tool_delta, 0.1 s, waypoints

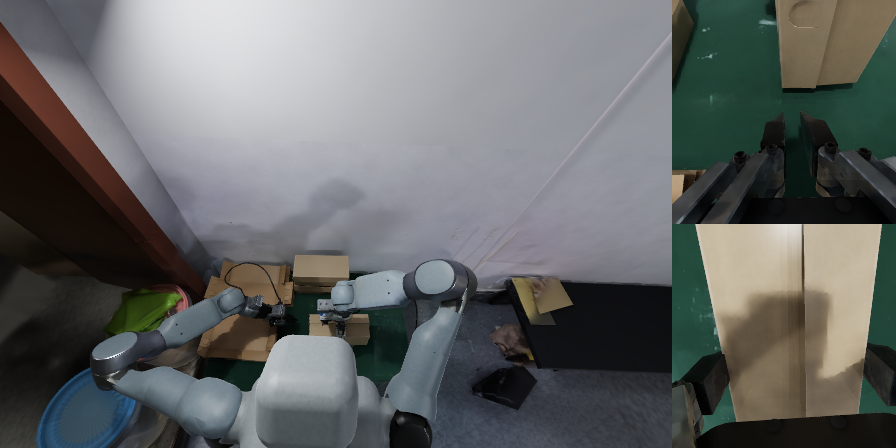R 41 1125 370, -3 100 -1, -2 1 100, 88. L -144 1162 405, 76 65 -2, -3 0 -100, 13. Camera 1224, 2 77 63, 100 -2 0

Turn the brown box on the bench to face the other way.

R499506504499500500488 L500499500501500501501
